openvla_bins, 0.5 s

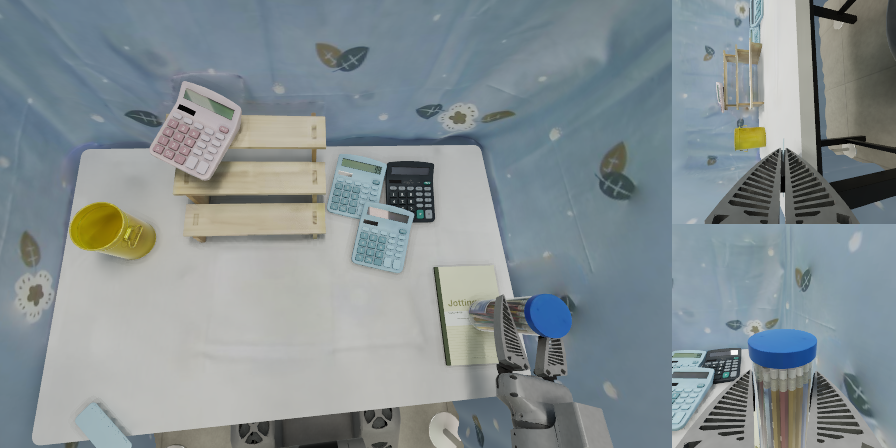R 341 154 520, 20 -83 52, 97 24 1, 76. L -390 415 504, 3 -83 55, -9 55 83, 2. Camera 663, 8 -28 -96

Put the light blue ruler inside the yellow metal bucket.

128 128 128 128 128 128 149 129 125 120 128 128 128 0
